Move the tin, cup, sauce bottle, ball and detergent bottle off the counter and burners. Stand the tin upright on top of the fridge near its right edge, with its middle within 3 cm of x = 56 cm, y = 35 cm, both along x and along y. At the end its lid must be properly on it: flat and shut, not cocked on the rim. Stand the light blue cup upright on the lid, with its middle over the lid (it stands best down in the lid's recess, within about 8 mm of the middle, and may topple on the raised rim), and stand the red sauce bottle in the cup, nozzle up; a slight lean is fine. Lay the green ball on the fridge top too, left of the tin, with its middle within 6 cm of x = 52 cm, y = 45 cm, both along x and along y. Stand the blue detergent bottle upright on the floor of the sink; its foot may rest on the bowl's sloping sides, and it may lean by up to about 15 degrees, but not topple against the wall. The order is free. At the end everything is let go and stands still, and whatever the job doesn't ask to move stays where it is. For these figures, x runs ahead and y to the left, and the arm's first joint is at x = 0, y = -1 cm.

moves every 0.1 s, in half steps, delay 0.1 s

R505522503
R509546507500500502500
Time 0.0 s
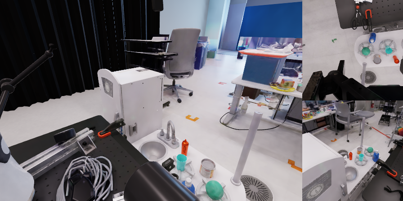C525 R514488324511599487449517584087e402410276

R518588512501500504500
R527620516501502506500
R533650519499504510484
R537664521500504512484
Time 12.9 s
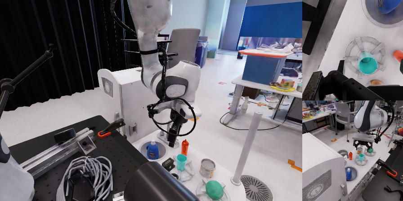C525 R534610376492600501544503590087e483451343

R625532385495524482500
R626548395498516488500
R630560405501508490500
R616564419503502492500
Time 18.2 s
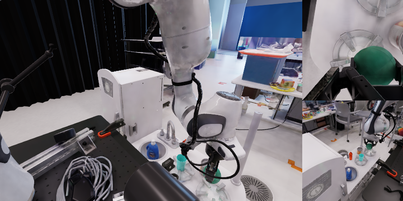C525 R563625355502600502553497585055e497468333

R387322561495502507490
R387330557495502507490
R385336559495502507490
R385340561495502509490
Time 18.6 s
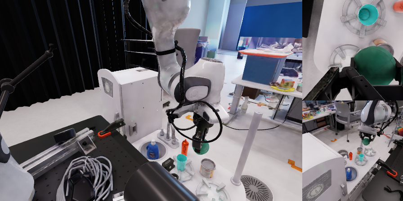C525 R552602369503600502552497585055e485448338

R384346563495502509490
R386348565495502507490
R385354569495504507490
R383360571497504507490
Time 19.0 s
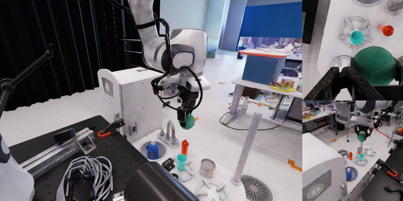C525 R539582384503600502552497585055e470433340

R381366574497502507490
R383372573497502507490
R384378575495502507490
R384382577495504507490
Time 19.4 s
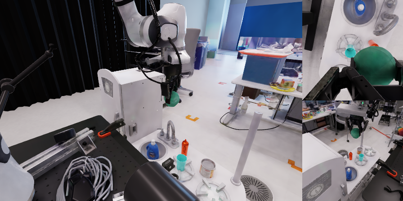C525 R524564400502600502552497585055e457423337

R385388583495502505490
R386392589497502505490
R386400593497502505490
R385408597495502505490
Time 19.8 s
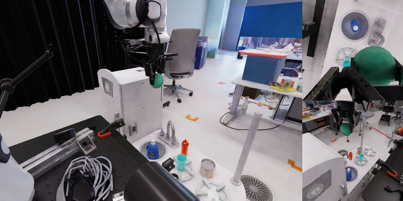C525 R508549415502600502553497585055e449418335

R385418601495502505490
R386424607495502505490
R387436611495502505490
R388448617495502505490
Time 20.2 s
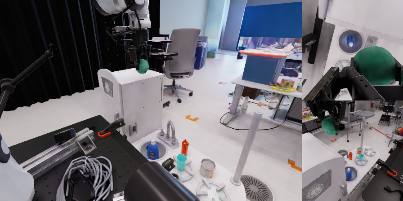C525 R489536435501600503553497585055e442418337

R386472621492502503490
R382492624492502503490
R388522617492500503490
R395544612492500501490
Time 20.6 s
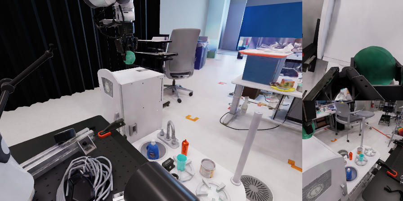C525 R473532451501600504553497585055e439421342

R419570586492500501490
R441586565492502501490
R467588539492502501490
R485582522494500501490
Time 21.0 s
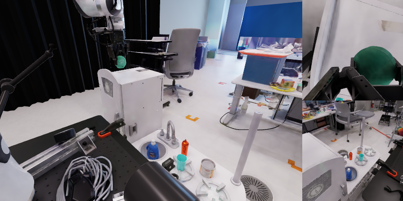C525 R461542463501600502553498585055e436430353

R494560515
R494542513
R493518509
R493504509
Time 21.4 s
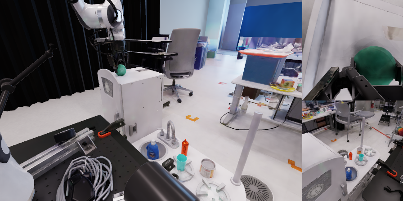C525 R460552464501600500553500585055e436437358

R493498505
R492502503
R492502503501500504532
R492500503501500504532
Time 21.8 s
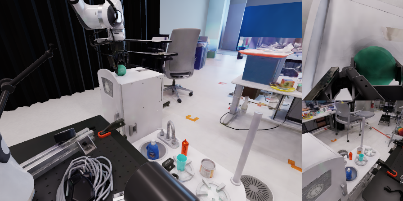C525 R460553465501600500553499585055e436437358

R492500503501500504532
R492500503501500504525
R492500503501500504516
R494500501500500502507
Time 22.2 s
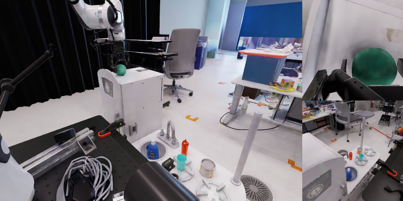C525 R460553465500600500554500584088e436437359

hold
hold
hold
R500474500
R500448498
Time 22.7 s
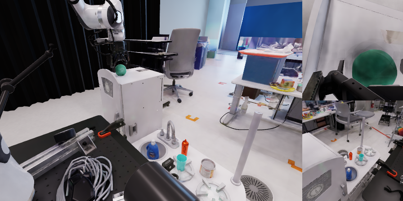C525 R459553466500600500554500584087e436437358

R503414495
R504384485
R538396452496496501500
R573418421494494501500
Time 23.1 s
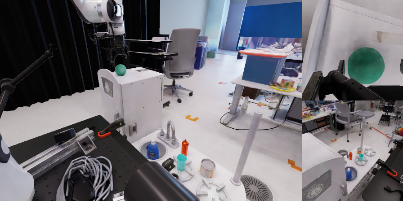C525 R459544468500600503553498585087e437435357

R613466387494488499500
R636504361492482499500
R638530351494474499500
R635544353498468498500
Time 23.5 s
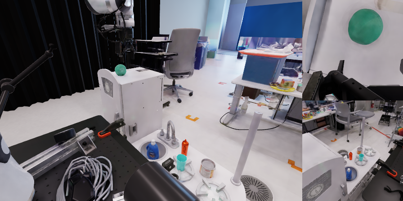C525 R476538457499600501548500588087e441429351

R627552358500464498500
R622554361500462498500
R616558366500458498500
R613562371500456498500
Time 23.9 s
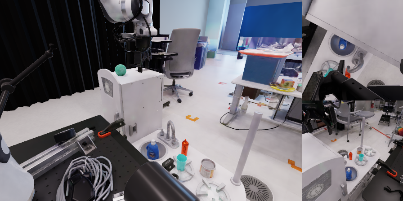C525 R500549437499600500529501596087e450426345

R611568375502454498500
R610574381502452498500
R607584388502452498500
R606594394500452500500
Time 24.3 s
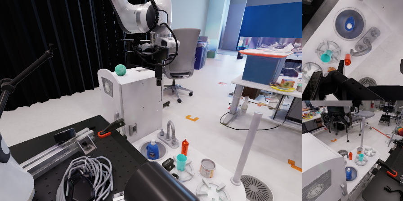C525 R519560420499600500507500600087e459428342

R603604400500450500500
R603610404500450500500
R602616411502452498500
R603620416502452498500
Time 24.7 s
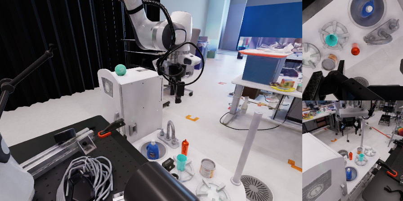C525 R535575403499600500483500599087e471435341

R604626422500454498500
R605630426500454498500
R603638433500456498500
R602644437500458498500
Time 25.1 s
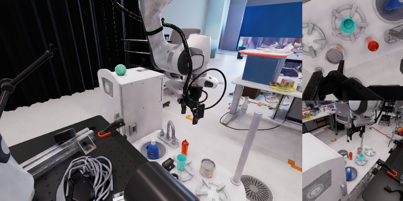C525 R548591391498600500464500593087e482445339

R597646442502462498500
R592646448501466496500
R581634458501474496500
R572620467501478496500
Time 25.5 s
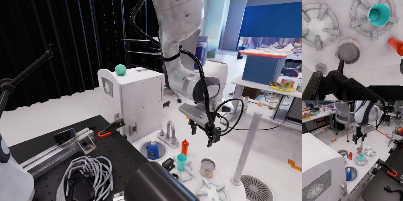C525 R561612380498600500449499586087e494462336

R558594482499486496500
R549574489499490496500
R534544499499494496500
R523522503499494496500
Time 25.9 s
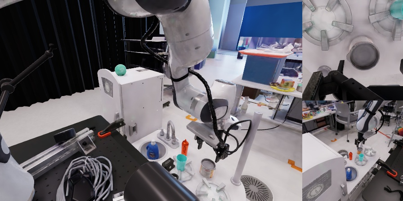C525 R568626375499600500444499583087e499477333

R513508504
R508500503
R504498501
hold
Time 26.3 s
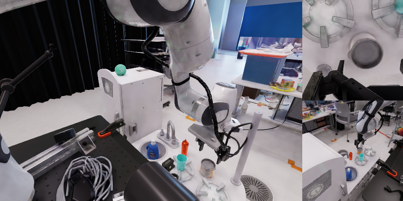C525 R570628376500600501444499583087e499480333

hold
hold
hold
hold
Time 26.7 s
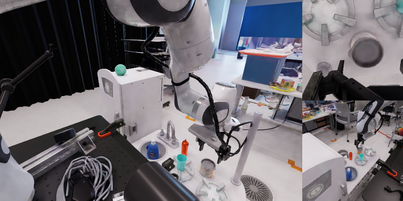C525 R570628376500600500442500581087e500480333

hold
hold
hold
hold
hold
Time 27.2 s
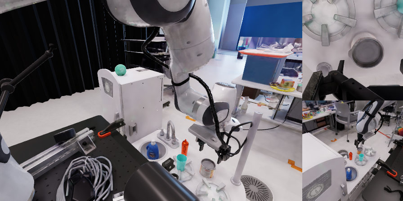C525 R570628376500600500442500582087e500480333

hold
R500508498500524502500
R500516498500548502500
R500526498500566502500
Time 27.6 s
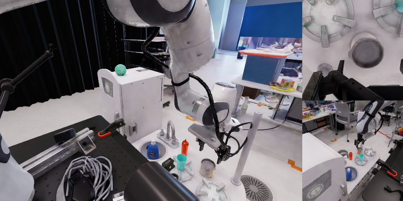C525 R570629376500600500450500587087e499481333

R502536498498576500500
R504554499498572500500
R506570501496568499500
R507584505498546498500
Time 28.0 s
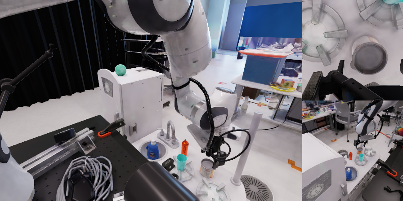C525 R569633375499600501481499598087e499485334

R508592503498526498500
R511578505498512498500
R512564502498506498500
R513538504
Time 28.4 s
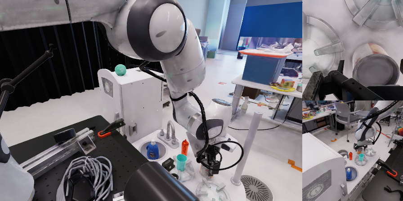C525 R569645375499600501495499600087e498497335

R513518506
R511504506
R509498505
R507498503
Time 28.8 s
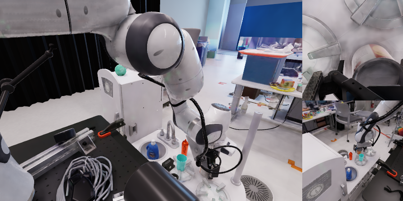C525 R570649375500600501496499600087e497502335

hold
R500500500498500500460
R498502500498498500460
R498502500500498500460
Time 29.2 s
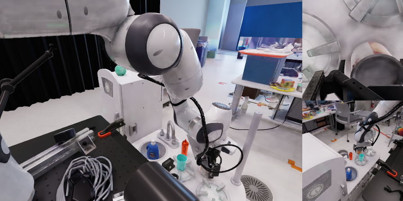C525 R570649376499600500497500600080e496503335

R500502498500498500460
R500500498500498500460
R501502496500498500460
R501502496500498500460
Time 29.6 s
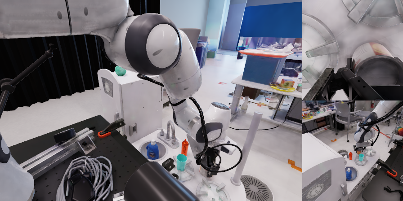C525 R570649376499600500497500600066e496503336

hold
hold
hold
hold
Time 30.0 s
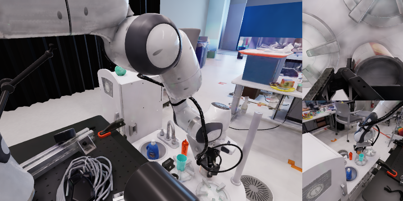C525 R570649376500600500496500600066e496502336

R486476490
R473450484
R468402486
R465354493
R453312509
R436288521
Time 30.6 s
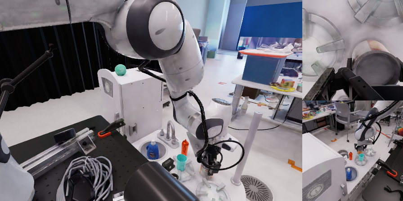C525 R570638375500600500496500600061e496489337

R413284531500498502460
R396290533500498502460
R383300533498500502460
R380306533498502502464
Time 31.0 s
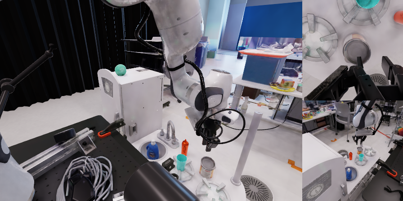C525 R565614382501600501494499600031e493468339

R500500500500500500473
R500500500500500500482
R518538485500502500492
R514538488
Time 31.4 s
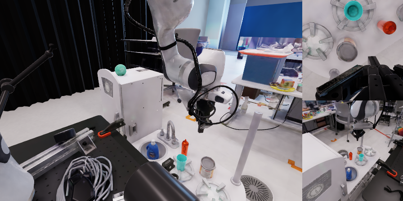C525 R560602385500600501494499600000e488455340

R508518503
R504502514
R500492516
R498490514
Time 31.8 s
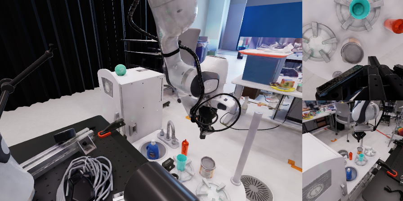C525 R562605384500600500494500600000e490459340

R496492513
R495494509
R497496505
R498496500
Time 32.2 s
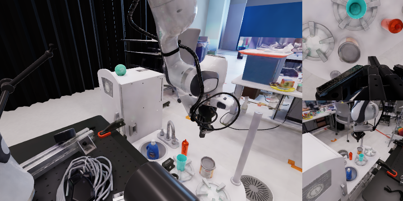C525 R561605386500600501494499600000e490459340

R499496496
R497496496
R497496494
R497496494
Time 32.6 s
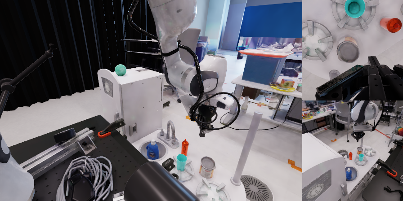C525 R562605386501600502493499600000e490459340

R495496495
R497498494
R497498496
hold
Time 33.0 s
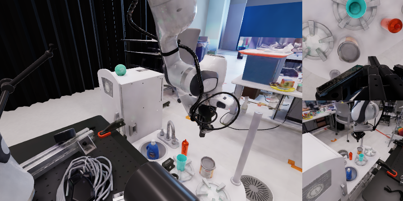C525 R561605385501600501493499600000e490458340

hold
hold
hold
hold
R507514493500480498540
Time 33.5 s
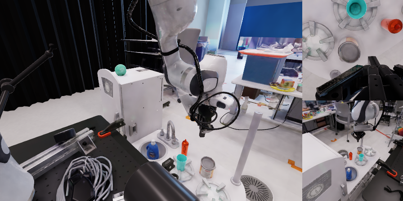C525 R561604385501600501493499600000e490458340

R514528484499462494540
R517538477501442492540
R521548475503430492540
R521552477503424492540
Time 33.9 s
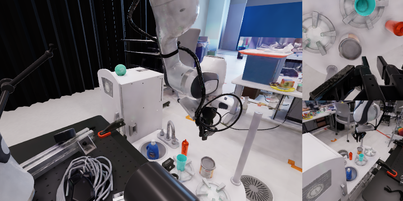C525 R562606383503600501476499597025e491458338

R521552479505422491540
R521548481505422491540
R520548483505422493533
R520546483507422493524
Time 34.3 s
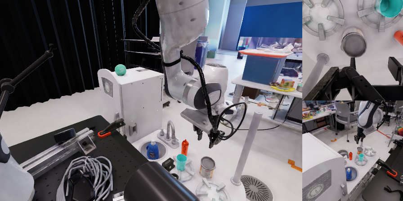C525 R564611380506600505441500581060e496462332

R522548483507420493515
R523550480509420493506
R525554480509422495500
R529558480509430495500
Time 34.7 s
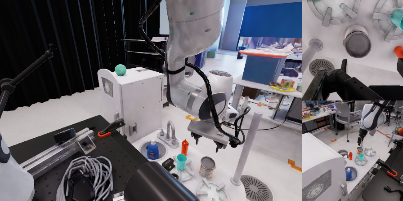C525 R565615376506599511414499552080e501465324

R534560481507436495500
R529552488505458495500
R522542497504476497500
R517534504502488500500
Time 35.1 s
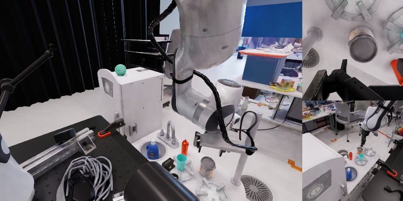C525 R568619373504599516403500526080e506470315

R513526506500492500500
R513524504
R512524498
R510524497
